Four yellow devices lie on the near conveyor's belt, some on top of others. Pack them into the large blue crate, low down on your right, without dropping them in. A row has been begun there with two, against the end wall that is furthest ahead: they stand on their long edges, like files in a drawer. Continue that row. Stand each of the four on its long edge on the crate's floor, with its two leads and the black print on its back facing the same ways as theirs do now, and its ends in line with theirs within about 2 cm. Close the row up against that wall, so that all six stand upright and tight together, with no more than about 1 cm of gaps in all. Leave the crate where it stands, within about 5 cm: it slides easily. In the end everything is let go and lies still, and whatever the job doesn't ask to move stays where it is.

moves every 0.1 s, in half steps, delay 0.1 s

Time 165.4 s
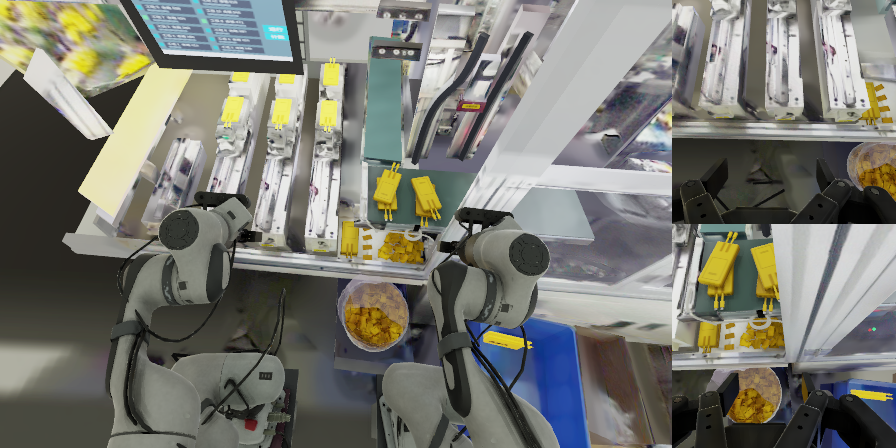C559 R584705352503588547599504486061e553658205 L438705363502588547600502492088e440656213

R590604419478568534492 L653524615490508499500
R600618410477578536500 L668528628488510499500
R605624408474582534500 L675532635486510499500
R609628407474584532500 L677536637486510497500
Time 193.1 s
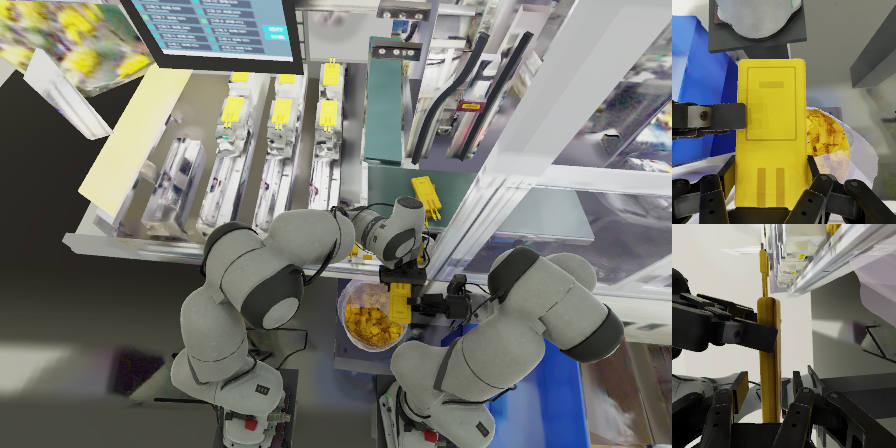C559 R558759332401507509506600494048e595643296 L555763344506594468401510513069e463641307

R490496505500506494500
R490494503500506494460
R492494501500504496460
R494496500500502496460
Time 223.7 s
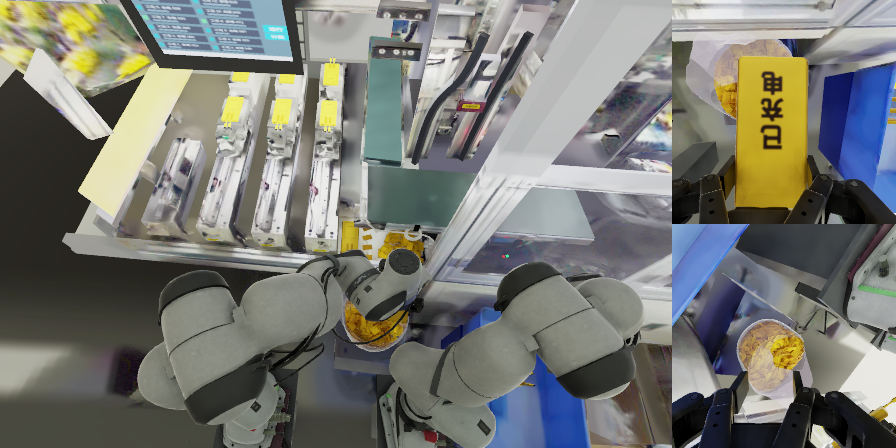C559 R623773311428569508435438456048e592638285 L550759325512599499598488485069e454631276

R383438571445542572500 L517498481498494496490
R383438571441536573500 L517492487498494496490
R383436571439532573500 L517488489498494496490
R373440572439526571500 L515488487498494496490
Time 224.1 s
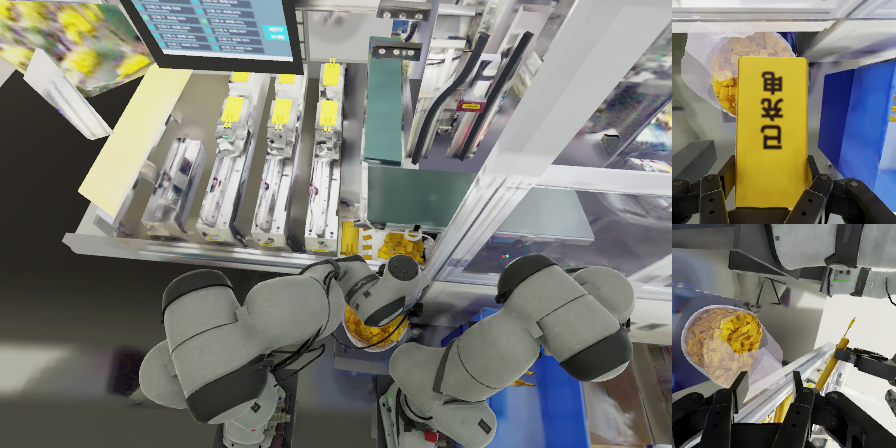C559 R606766319410543511456411487048e596642292 L550761323513599499598487486069e455631276

R361442573441520569500 L515488487498494496490
R360456563454514554500 L513490489498494498490
R361468551465510541500 L512490493
R386476535478506524500 L508490497
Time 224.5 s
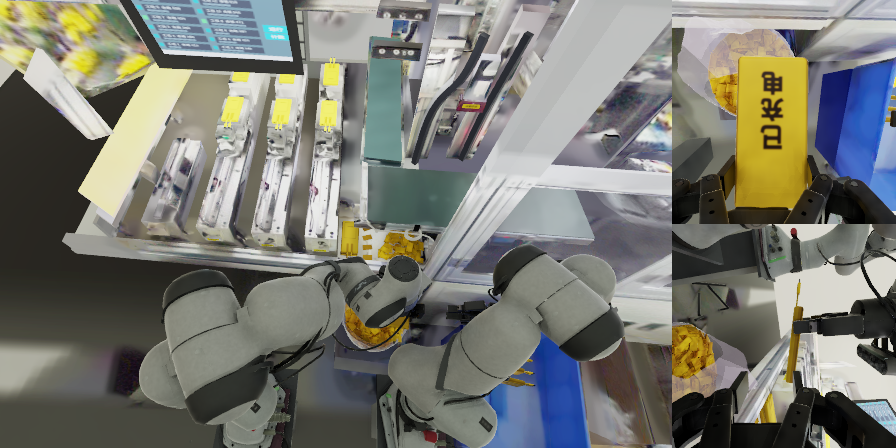C559 R587761327402518511484402514048e598646299 L551761322514599498598486488069e455631276

R411476523487506515500 L504492500
R447476518492506507500 L498496500
R471478516494506502500 L496498500
R483478515496508500500 L494500498
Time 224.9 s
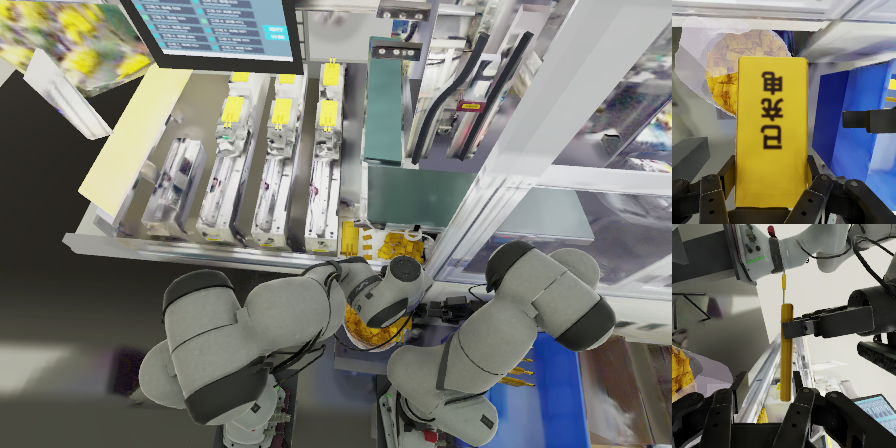C559 R575761329401510510492402520048e596647302 L553760322515599498598485489069e455631276

R487478515496506500500 L494500498
R487478515498506500500 L494500498
R487478515498506500500 L494500498
R489480513 L494500500
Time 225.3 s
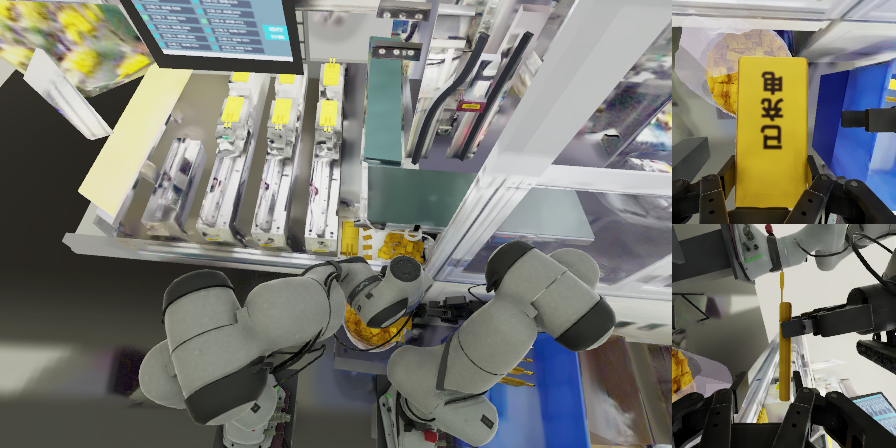C559 R575760330401510511493403521048e596647302 L552760322514599498598485489069e455631276

R491484509 L496498500
R494490504
R496498500
hold
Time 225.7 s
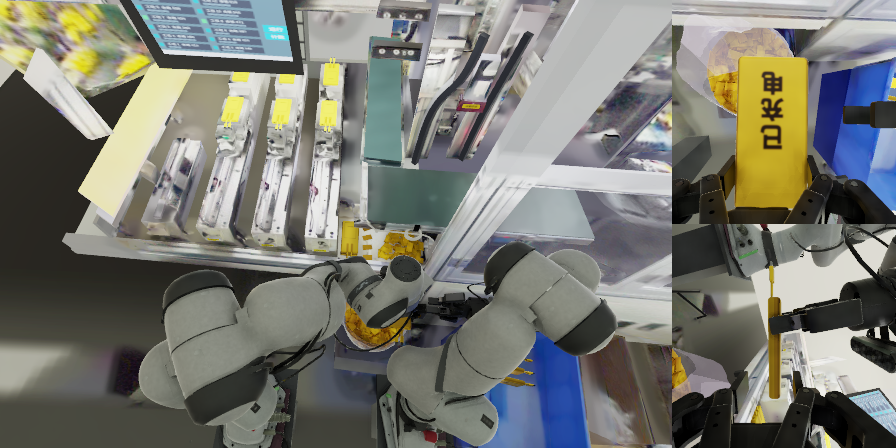C559 R573757331401510513493403522048e594645300 L552760321514599498598486489069e455631276

R502508498
R504508498
R504506500
R504506500
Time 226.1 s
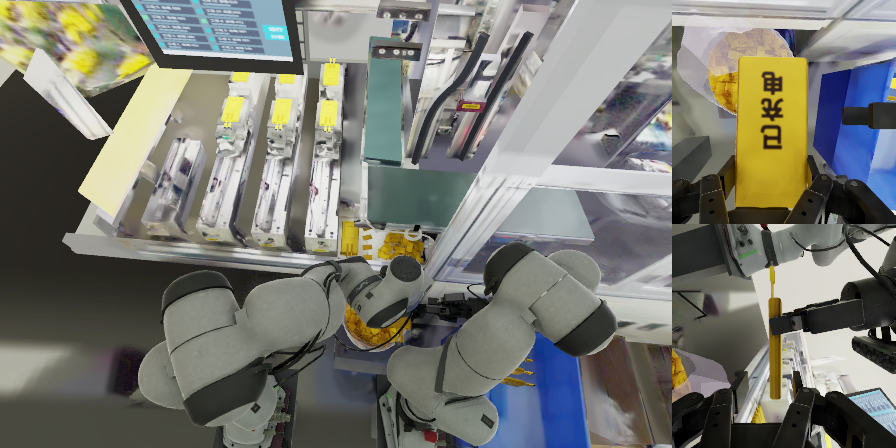C559 R573757331401510513493403522048e594644299 L552759321514599498598486489069e455631275

R502504500
R502504500
R502504500
R502504500
R488504503
R472506504
R446506508
R422506508
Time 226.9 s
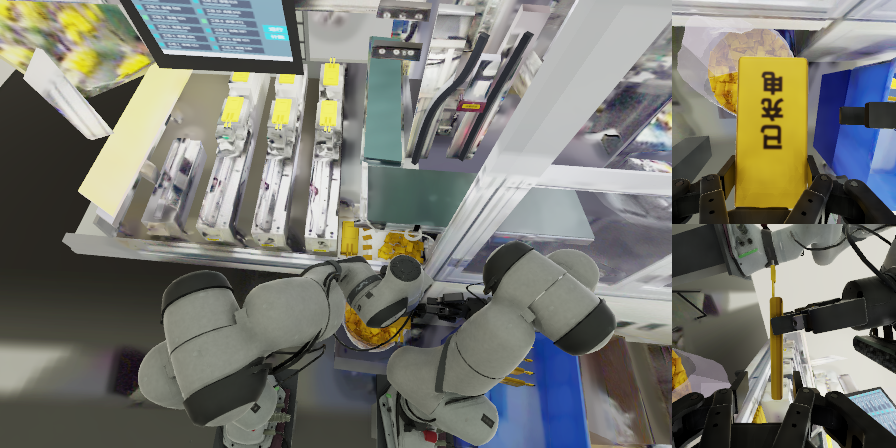C559 R572758332401510513493403522048e594645300 L552759322514599498598486489069e455631275

R418504506
R422500504
R438494503
R450490502
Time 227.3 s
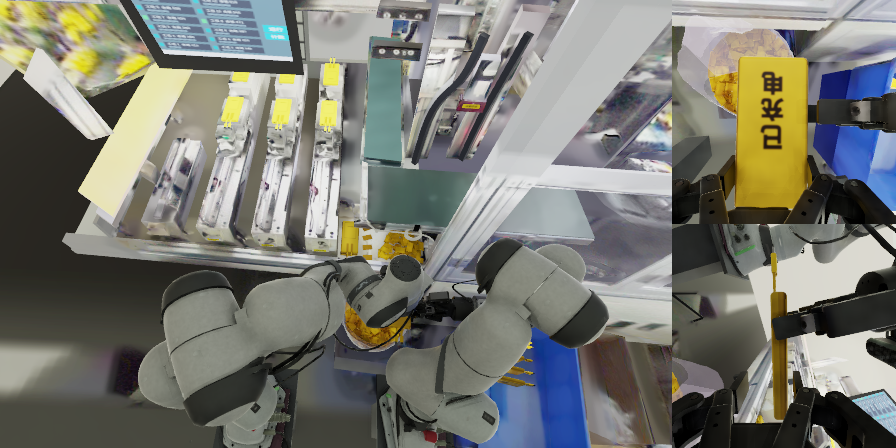C559 R562761333401509512494403524048e591644302 L552759322514599498598486489069e455631275

R468488500
R480486500
R488486499
R492486501
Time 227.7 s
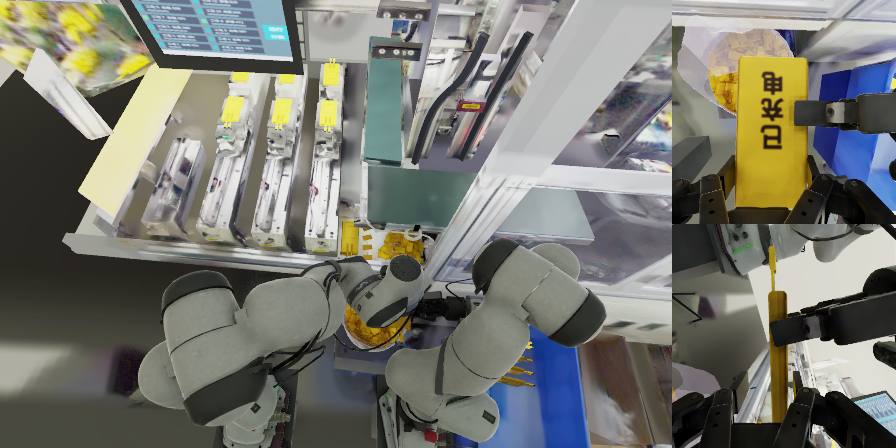C559 R558761333401509512494403524048e589644302 L552759322514599498598486489069e455631275

R492488501
R494488500
R494490498502500498460
R496492500502500500460
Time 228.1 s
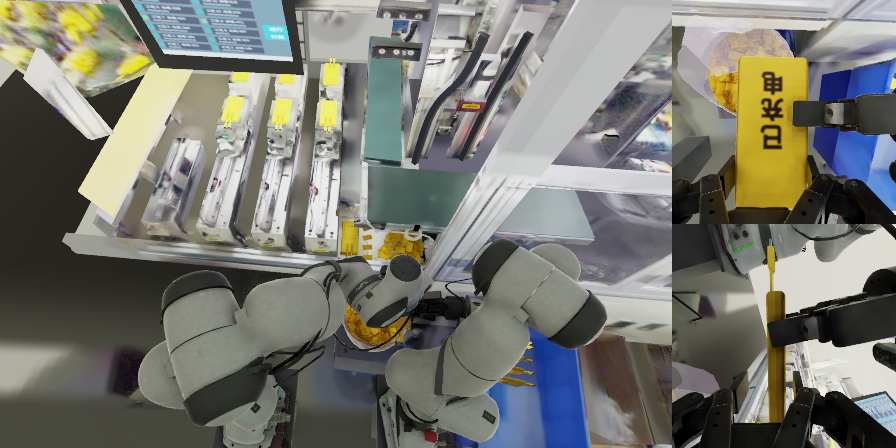C559 R557760333401509512493403523046e589643301 L552759322514599498598486489069e455631275

R498494500500502500460
R500498500498502500465
R502500500498502500474
R502502500498500500482
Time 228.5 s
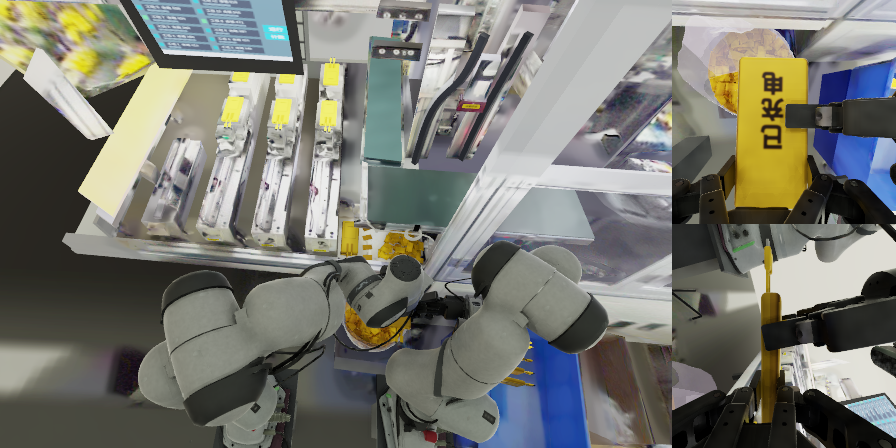C559 R556759333401510513493403521018e588642299 L552759322514599498598486489069e455631275

R502502500498500500482 L500500500500502500519
R502502500498500500482 L500500500500500500519
L500500500500500500519
L500500500500500500513
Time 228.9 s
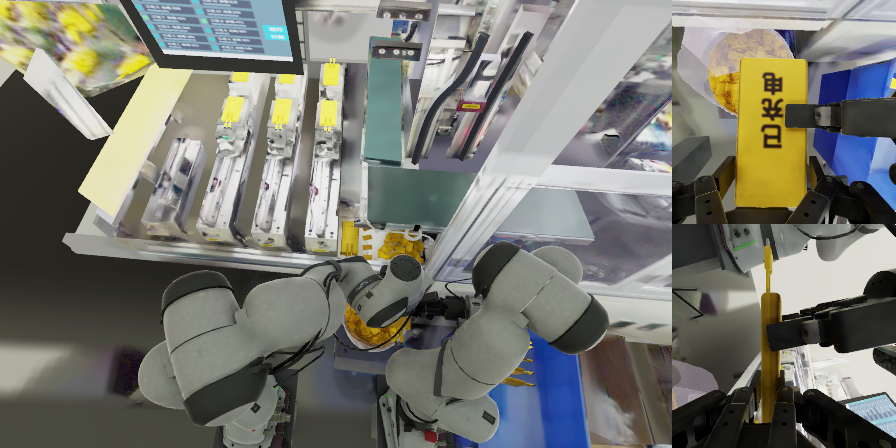C559 R557760333401511513492403522018e588641299 L552759322514599498598486489080e455631275

R498496500 L494484500
R498496500 L492468499
R498496500 L480434502
R498496500 L470406502
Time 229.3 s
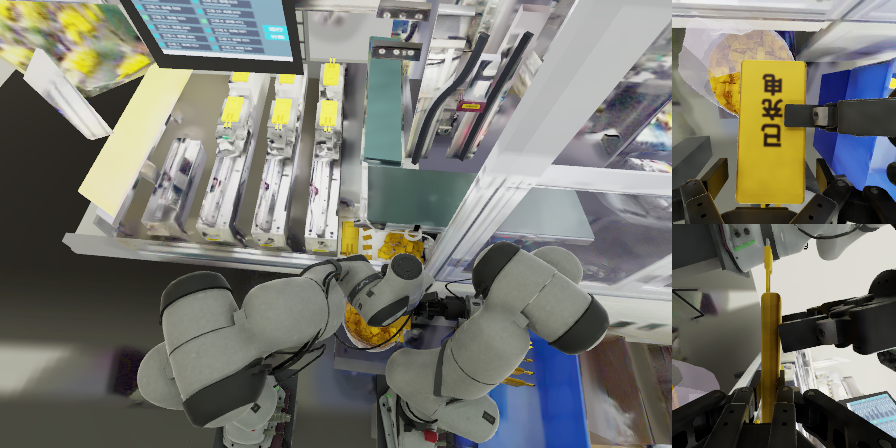C559 R557760333401511513492403522018e588641299 L552757322513599498598486489088e453630274

R516494497 L433394511
R534492495 L397394518
R575488488 L379410521
R613486483 L371428520
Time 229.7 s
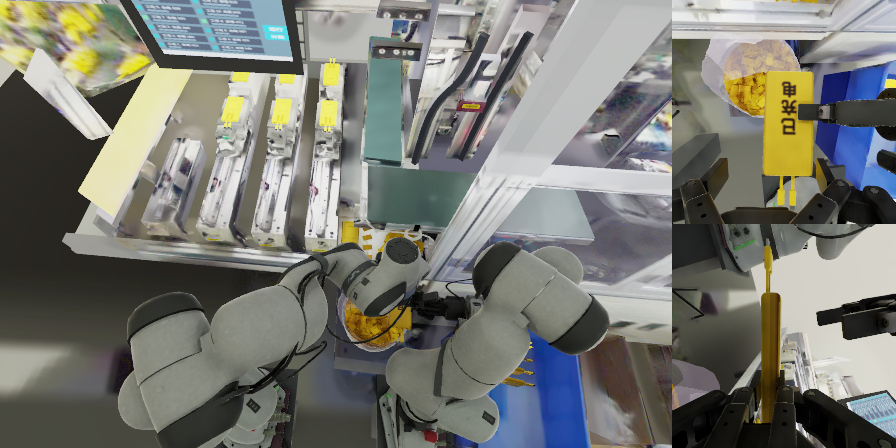C559 R558760333402511514492403522018e589642298 L544743325512599497599487488088e445630265

R658492466513494487490 L394454510
R685502450526492474490 L418470500
R682514434541486457490 L451488494
R667520427552480444490 L473500490
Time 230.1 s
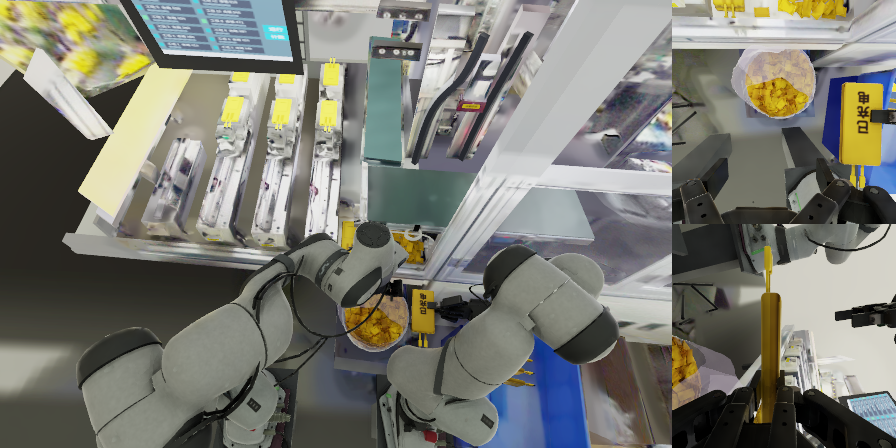C559 R578759329403519514483403516018e592642295 L530734329513599498599487489088e436632254

R649524423557472435490 L487506491
R637526423559466429490 L493508492
R633522426557460430490 L495508492
R633520426557456428490 L497506492
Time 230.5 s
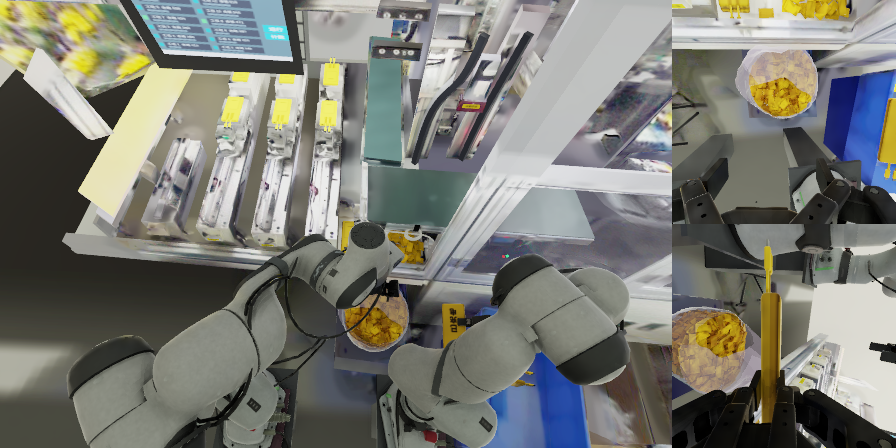C559 R600764318411544512454412489018e592639288 L528734328513599499599487489088e434632252

R633520424553450430490 L496506494
R630520422551446430490 L498502498
R626522420545442430490
R622524419541438431490
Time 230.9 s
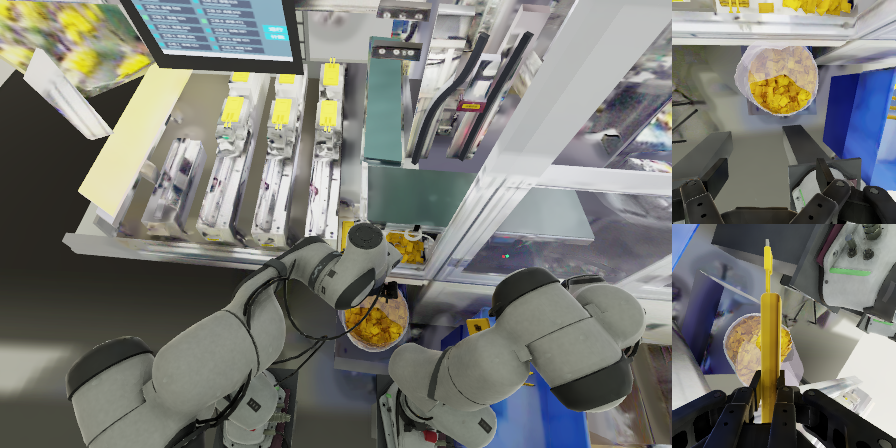C559 R621768308430571509433439457018e587635280 L527735327513599497598487489088e434632252

R620526419537434433490
R620528421533430433490
R620540421527428434490
R622552421521424434490
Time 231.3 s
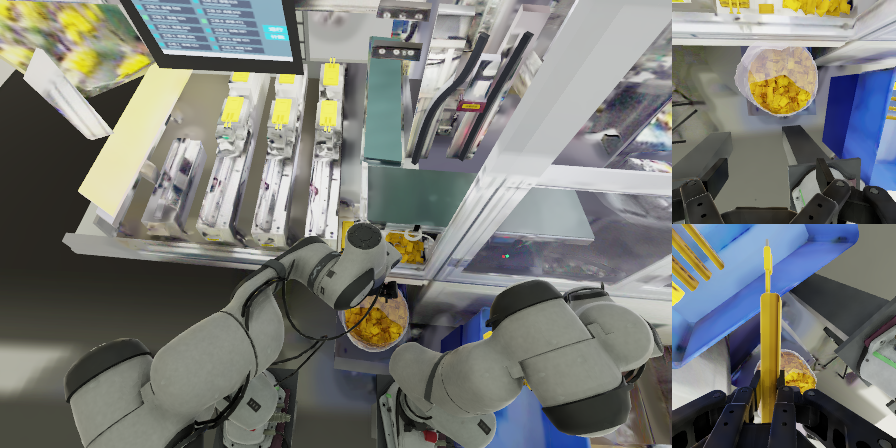C559 R641773296456590505435472429018e583633273 L527734327513599498598486489088e433633251

R619582423513424439490
R615610423506424441490
R597648432498434452490
R580680442493444462490
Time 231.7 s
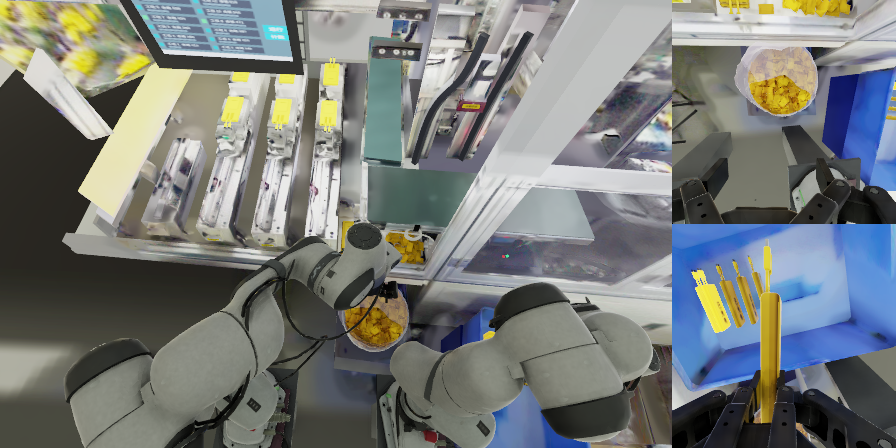C559 R659783287487599505456498410018e585634274 L527734327514599498598486489088e433633251

R555704456490460477490
R538718467489470487490
R528704478490478497490
R529684486494484498490
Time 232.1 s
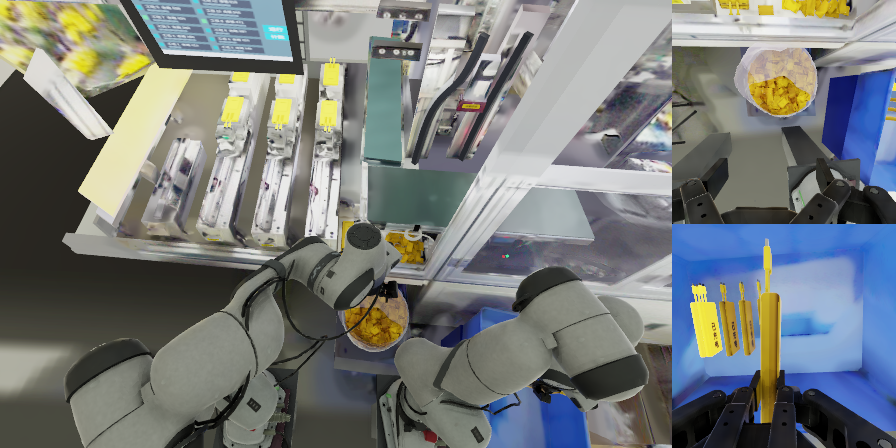C559 R664808281500600502471502404018e604645285 L527734327514599498598486489088e433633251

R531642492496488498490
R530606496500490498490
R528564496500490498490
R524536498500490496490
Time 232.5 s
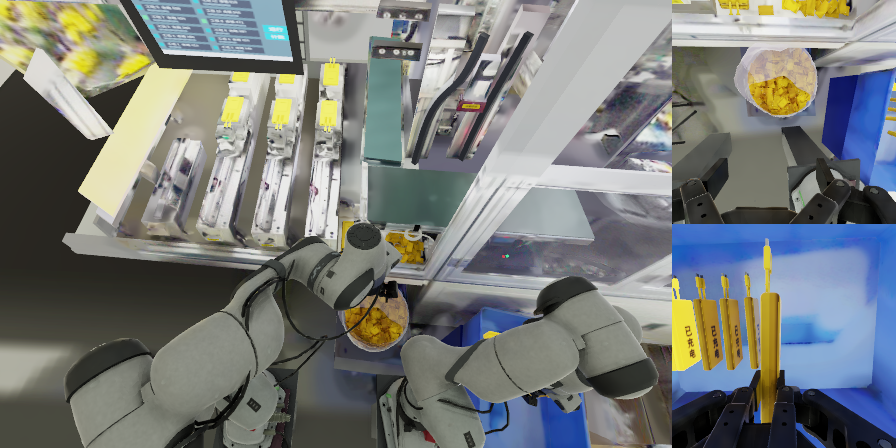C559 R665827280498600500473500404018e621660286 L527734327514599498598486489088e433633251

R520518496500490496490
R516512499500490496490
R512510497498490498490
R510510495498490498490
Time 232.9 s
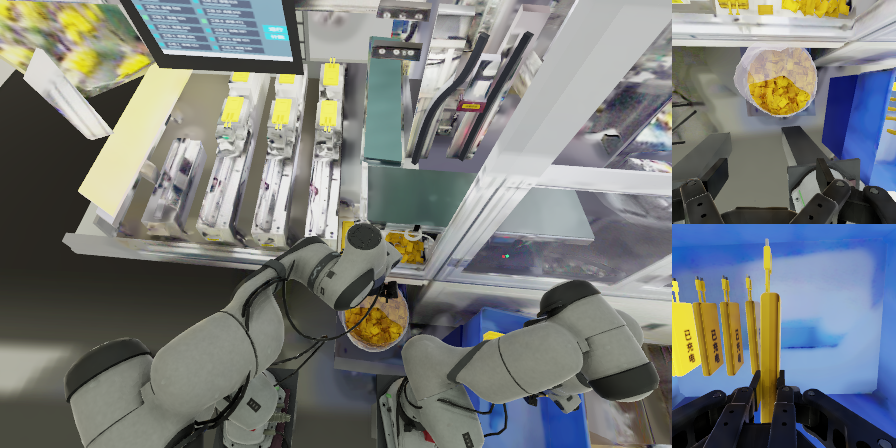C559 R667829281499600501473500404018e623662286 L527734327514599498598486489088e433633251

R508512493498492498490
R504510494498494498490
R502508496
R500506498
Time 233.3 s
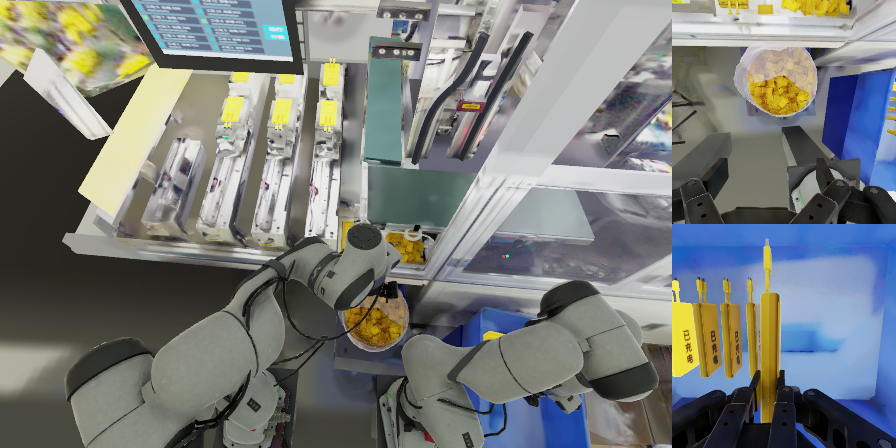C559 R668830280500600500476500403018e624663286 L527735327514599498598486489088e433633251

hold
hold
R500496502
R500496502
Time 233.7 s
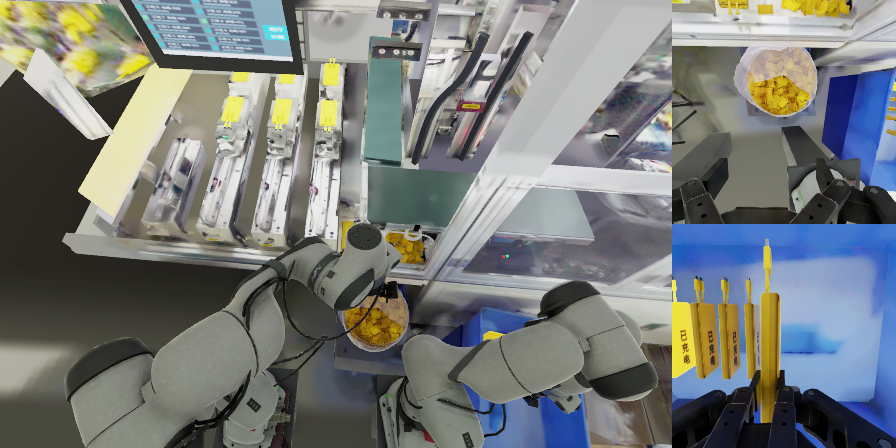C559 R668831280500600500477500403018e625665286 L527735327514599498598486489088e433633252

R498496502
R498496502
R498496502
R498496500
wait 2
R498514500
R496534502
R496574502
R496614498
R500644496
R501660492
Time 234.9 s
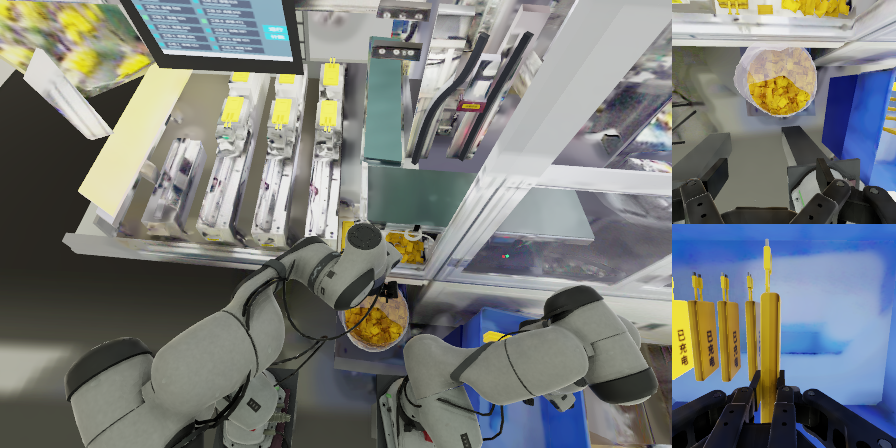C559 R667837281501600500477500403018e628670284 L527734327514599498598486489088e433633252

R506644494
R508620495
R512590499
R514568503
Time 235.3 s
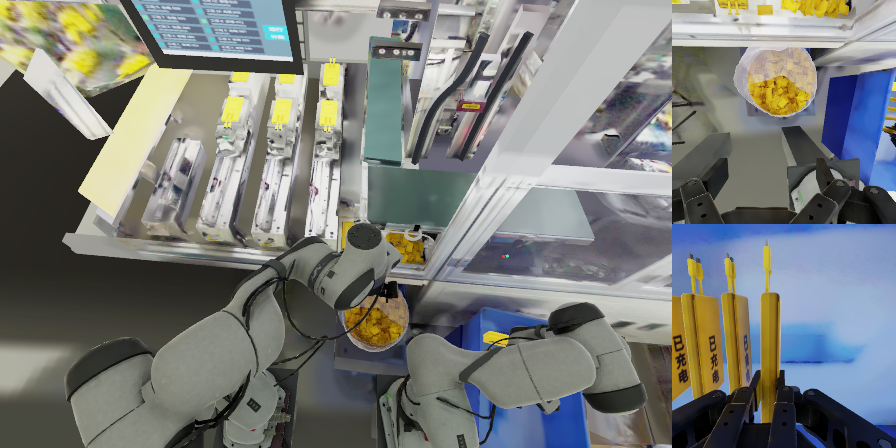C559 R665855280500600499476499403018e636685281 L528734327514599498598486489088e433633252

R512554503
R508548503
R506538500
R502530498
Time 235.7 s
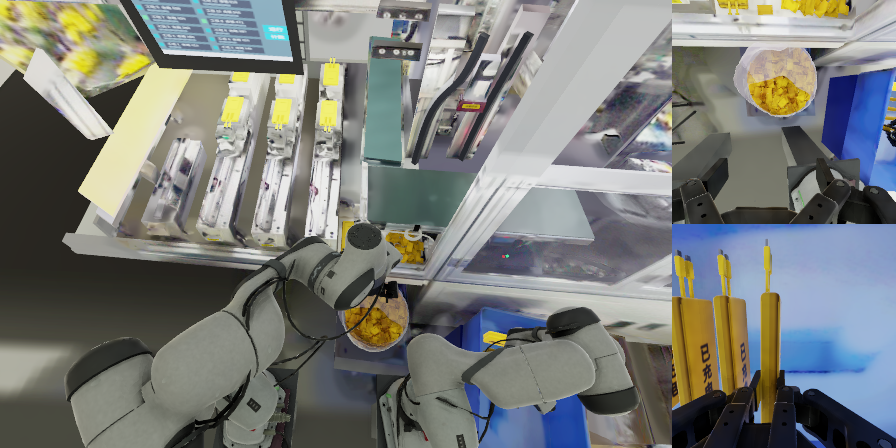C559 R667861280500600499475500403018e638692281 L528734327514599498598486489088e433633252

R502522498
R500518498
R500514500500496502514
R500514498500496502512
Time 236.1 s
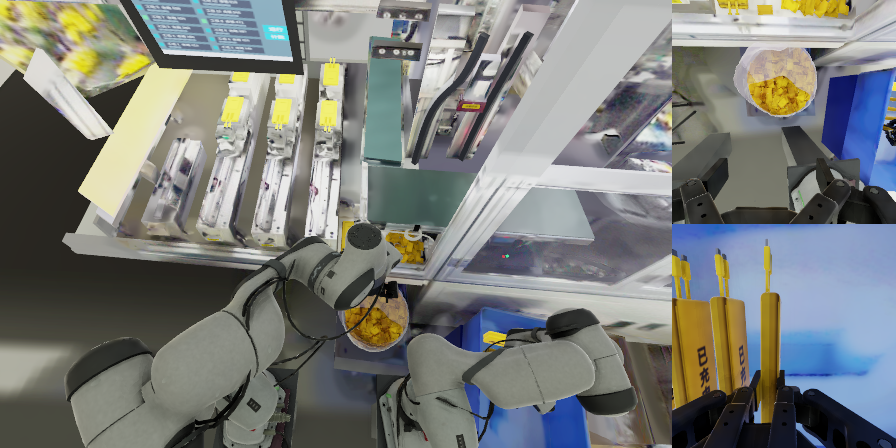C559 R667863280500600500475500403018e639694281 L528734327514599498598486489088e433633252

R498514498500498502512
R496512496
R496494496
R498474496
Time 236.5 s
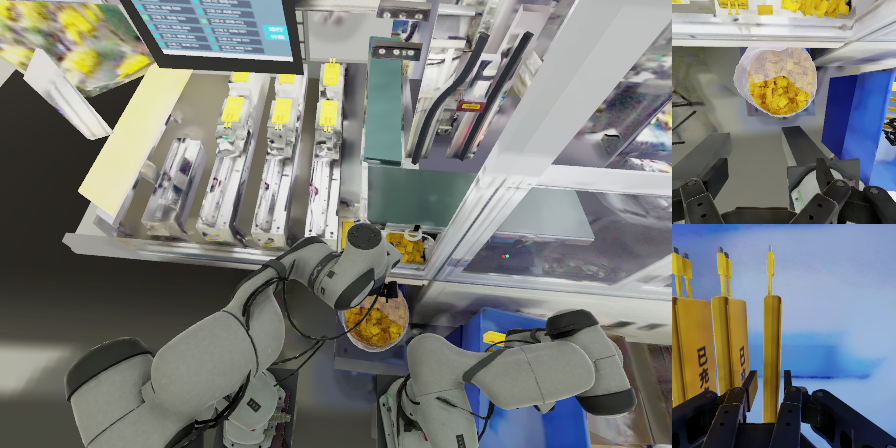C559 R667864280500600500477500403030e639694281 L528734327514599498598486489088e433633252

R500442496502494500500
R498414496502486500500
R493410488506462500535
R487416481508440499535
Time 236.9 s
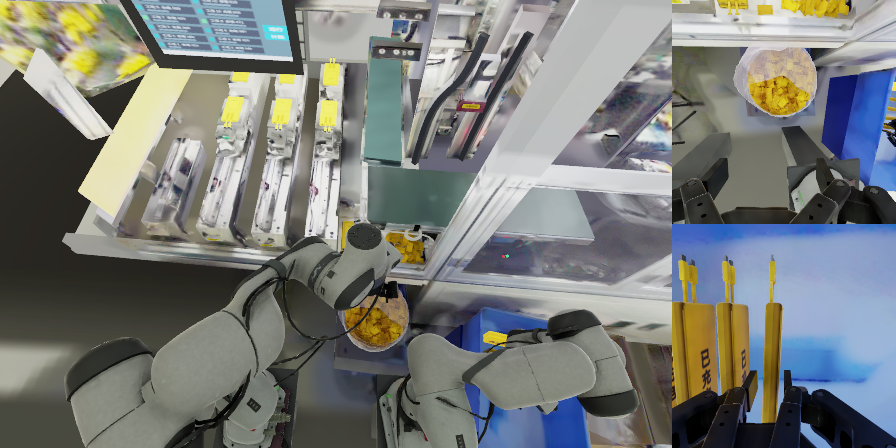C559 R669861280502600500481500402032e639692279 L528734327514599498598486489088e433633252

R480434473510426499531
R476452470512418499523
R476462470512414497514
R478468472512412493505
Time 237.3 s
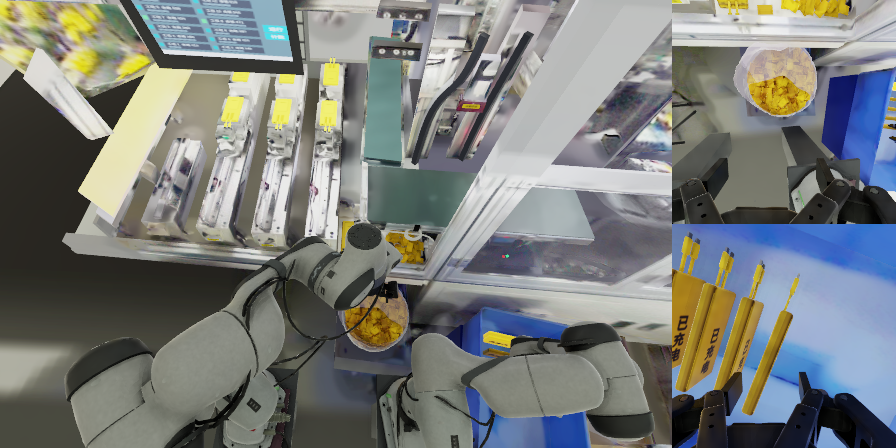C559 R670854276502600505518505402063e638686269 L528734327514599498598486489088e433633252

R482468475511412489500
R484470479511412487500
R485472481511412487500
R487474481509412485500
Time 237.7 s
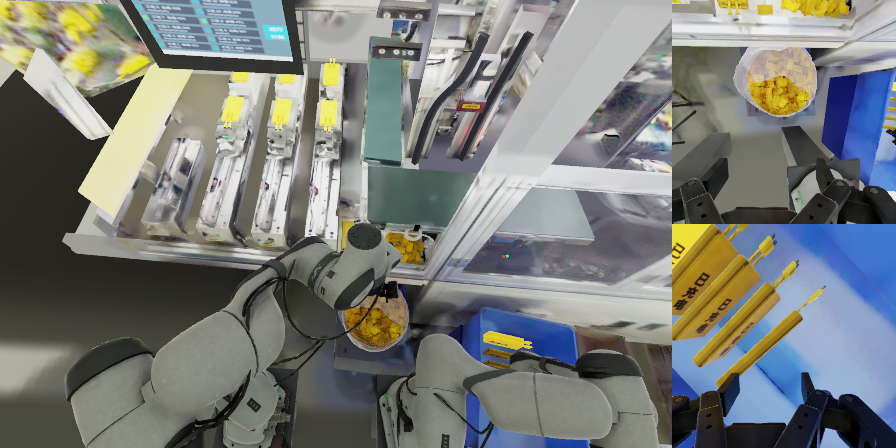C559 R669853271503599512559508419065e637685255 L528734327514599498598486489088e433633252

R487482483509412483500
R489490483509412483500
R489514491507420483500
R490538497507430485500
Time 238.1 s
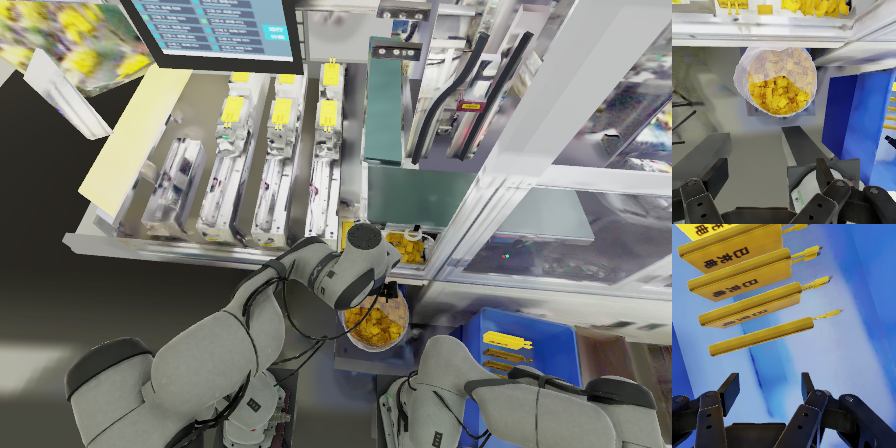C559 R669852267505598518588504453065e635686243 L528734327514599498598486489088e433633252

R495574510505454490500
R504604522504474494500
R510612527502488496500
R512610525500492496500
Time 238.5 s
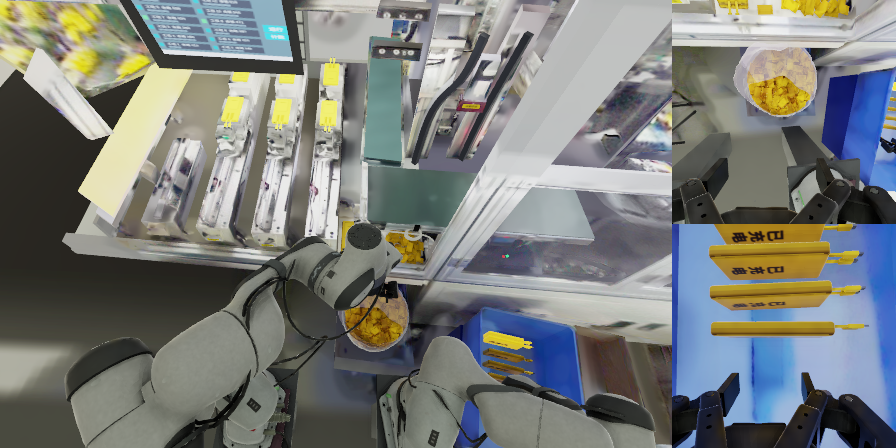C559 R667860267504597522597502474065e635694237 L528734327514599498598486489088e433633252

R511590517498494496500
R511570507
R510542501
R510522497
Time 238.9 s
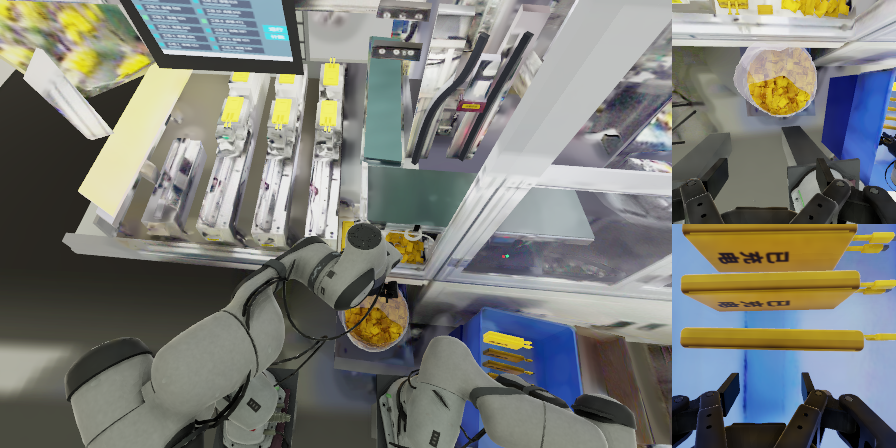C559 R667873270504597523597501476065e637707238 L528734327514599498598486489088e433633252

R510508495
R508502497
R504500498
hold
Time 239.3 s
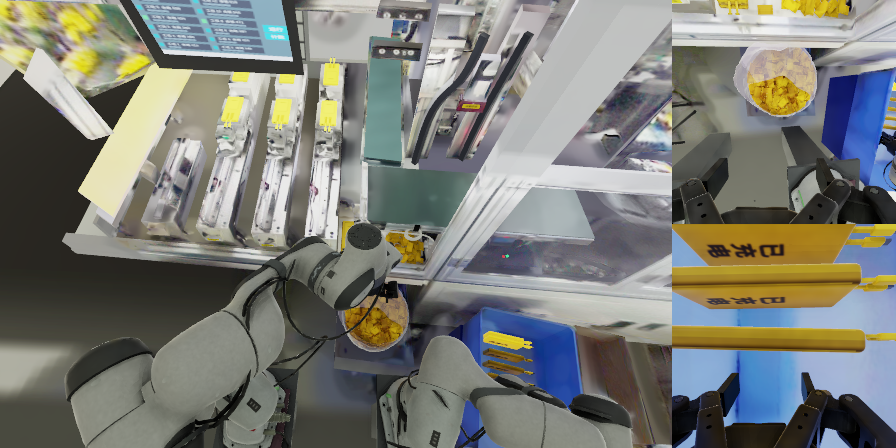C559 R669875270505597523597500476065e637709239 L528734327514599498598486489088e433633252

hold
hold
hold
hold
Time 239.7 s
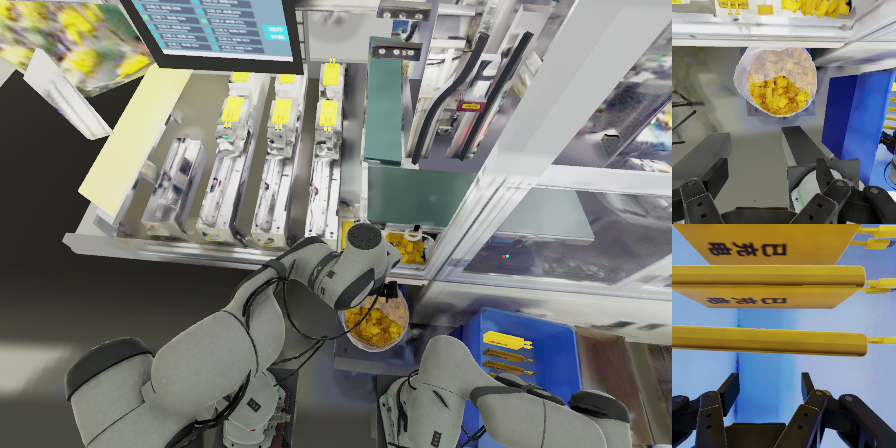C559 R669875270505597522598500478065e638709240 L528734327514599498598486489088e433633252

hold
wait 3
R503496512
R506496526
R509496539
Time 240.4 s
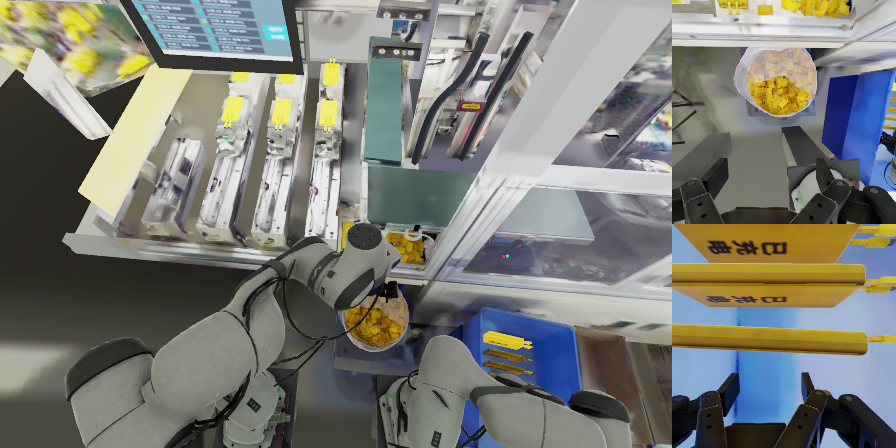C559 R669876270505598521598500478065e638709241 L527734327514599498598486489088e433633252

R512496551
R514498557
R516498557
R516498555
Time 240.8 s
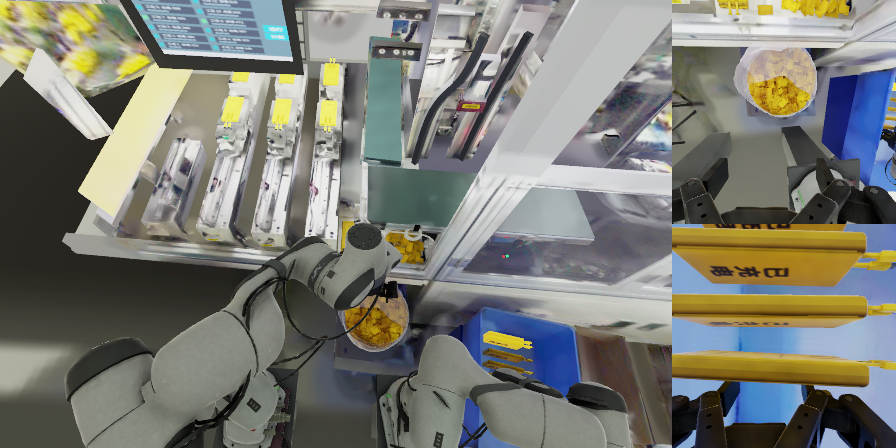C559 R670875276505597522598500478065e639709245 L527734327514599498598486489088e433633252

R516500555
R514500555
R514500555
R514500557
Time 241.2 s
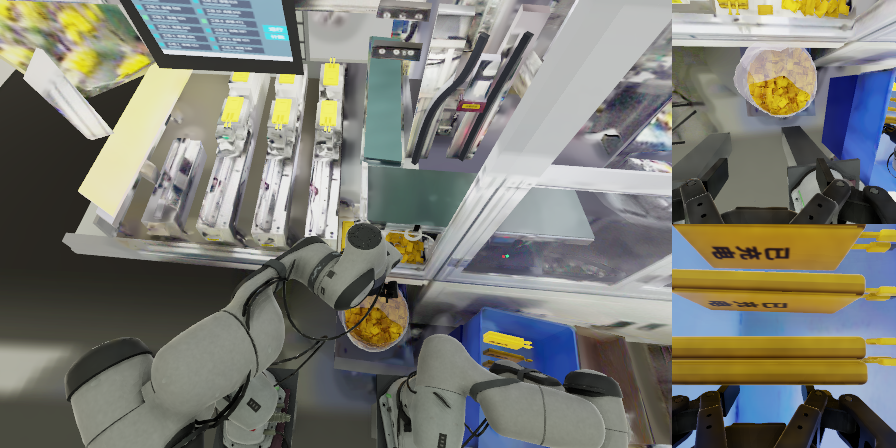C559 R672875283505598521598499479065e641709251 L527734327514599498598486489088e433633252

R514502557
R515502559
R515504559
R513504559
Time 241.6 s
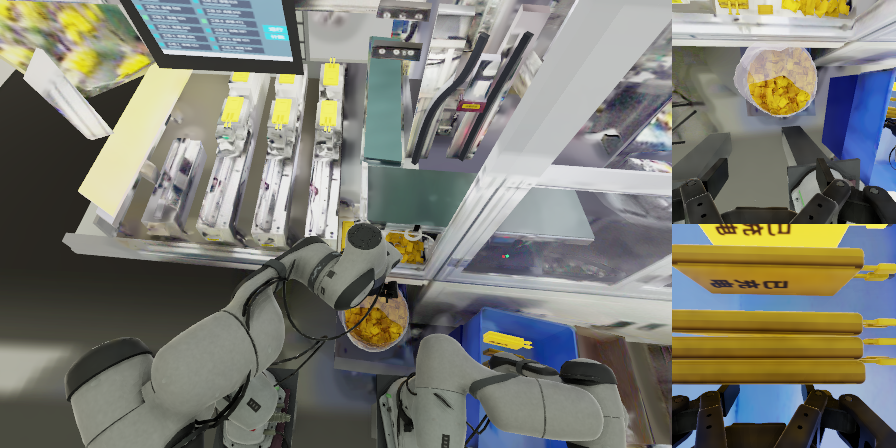C559 R674874290506598521598499478065e642709257 L527734327514599498598486489088e433633252

R513504561
R511506563
R511508563
R508508558502504504500
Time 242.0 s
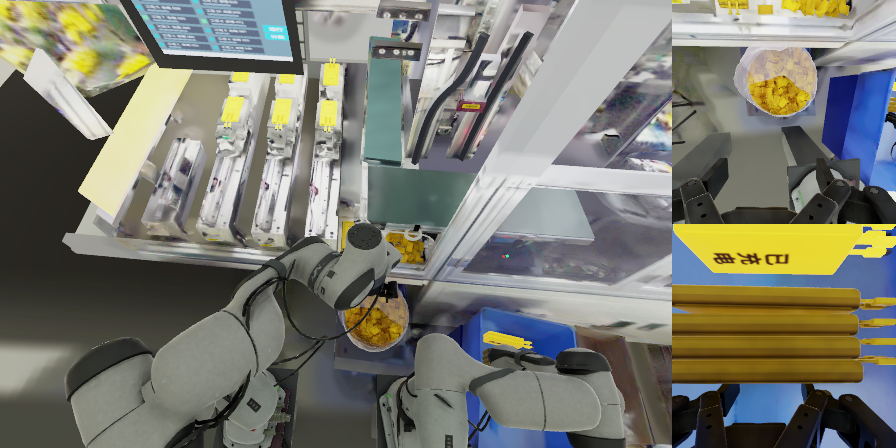C559 R676874297507598521598498478065e642709262 L527734327514599498598486489088e433633252

R508510552502504506500
R505510546502504506500
R505512540502504506500
R503512538
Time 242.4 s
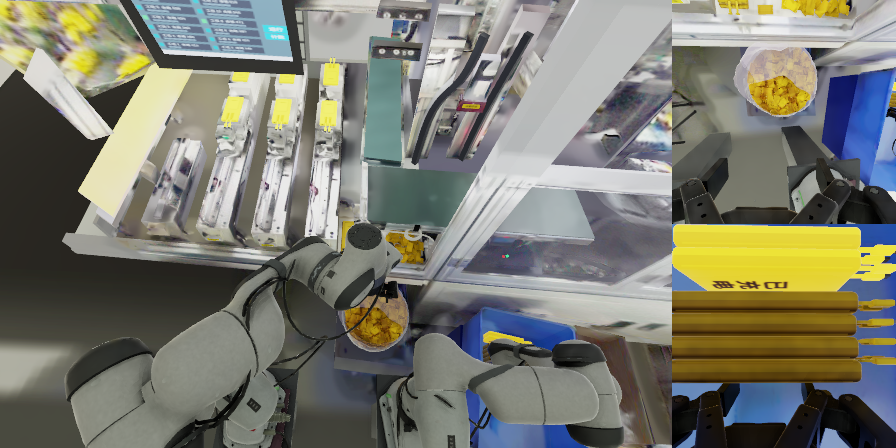C559 R677874303507598521598498478065e642709267 L527734327514599498598486489088e433633252

R503512540
R503512540
R503512540
R501512534
